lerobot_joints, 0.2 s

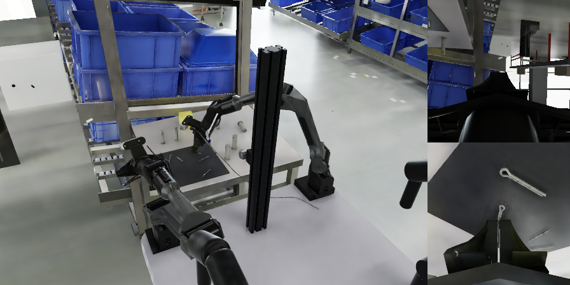R joints 48 116 -86 1 38 -2, 325 68 25, 27 31 -91, -76 65 0, 1. L joints 11 15 -15 -1 29 1, 185 337 135, 89 16 -42, -18 98 -3, 0. Camera -811 448 870, 77 -31 -56, -38 -93 0
{"right_j1.pos": 48.2, "right_j2.pos": 116.2, "right_j3.pos": -85.8, "right_j4.pos": 1.3, "right_j5.pos": 38.3, "right_j6.pos": -2.0, "right_grip.pos": 2, "left_j1.pos": 11.0, "left_j2.pos": 15.2, "left_j3.pos": -15.2, "left_j4.pos": -0.9, "left_j5.pos": 28.7, "left_j6.pos": 1.2, "left_grip.pos": 0}

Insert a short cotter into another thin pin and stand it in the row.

{"right_j1.pos": 48.1, "right_j2.pos": 115.6, "right_j3.pos": -85.7, "right_j4.pos": 1.2, "right_j5.pos": 38.2, "right_j6.pos": -2.0, "right_grip.pos": 0, "left_j1.pos": 11.0, "left_j2.pos": 15.2, "left_j3.pos": -15.2, "left_j4.pos": -0.9, "left_j5.pos": 28.7, "left_j6.pos": 1.2, "left_grip.pos": 0}
